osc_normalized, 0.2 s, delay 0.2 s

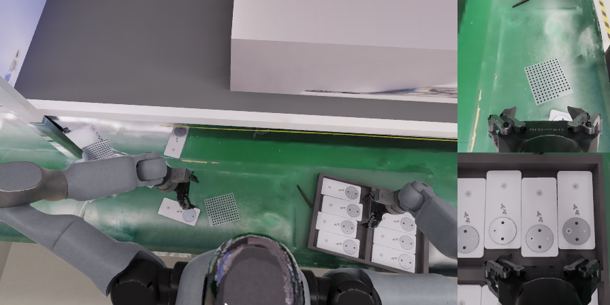R 309 -482 19, 4 21 -98, 98 -18 0, 102. L 311 166 119, 1 -41 -91, -100 0 -1, 94. Camera 15 35 1279, 38 2 -92, 6 -100 1

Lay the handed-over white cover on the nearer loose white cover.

[0.005, -0.005, 0.005, 0.000, 0.000, 0.000, -0.22, -0.017, -0.047, -0.004, 0.001, -0.001, 0.013, -0.85]
